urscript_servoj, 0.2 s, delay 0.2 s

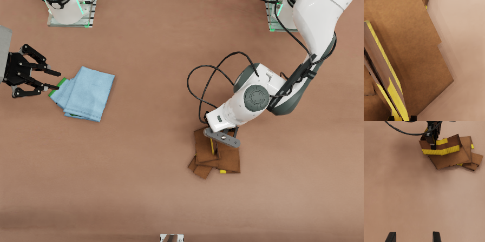R joints 17 2 -13 -105 42 101 -93, 551 -319 401, -8 66 -74, 99 -3 -13, 37. L joints -10 39 -23 -99 3 136 -11, 567 149 68, -7 -20 -98, -34 -92 21, 17. Camera 873 28 1040, -32 -1 -95, -2 100 0
servoj([0.3003, 0.0367, -0.2316, -1.8337, 0.7408, 1.7626, -1.6295]) # right
rq_move(149) # right
servoj([-0.1694, 0.6744, -0.3937, -1.7262, 0.0477, 2.3743, -0.1925]) # left
rq_move(205) # left

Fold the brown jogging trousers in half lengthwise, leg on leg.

servoj([0.3013, 0.0433, -0.2305, -1.8274, 0.7324, 1.7612, -1.6504]) # right
rq_move(151) # right
servoj([-0.2941, 0.6938, -0.3834, -1.6884, 0.0579, 2.3759, -0.3165]) # left
rq_move(206) # left
